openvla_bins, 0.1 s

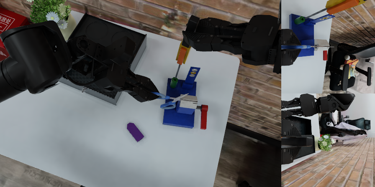R 113 -138 533, -80 -25 55, 48 -81 34, 18. L 34 2 667, 72 36 59, -15 91 -38, 7. Camera 771, 0 -38 -93

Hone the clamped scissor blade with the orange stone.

129 128 129 128 128 128 0 128 128 128 128 128 128 0
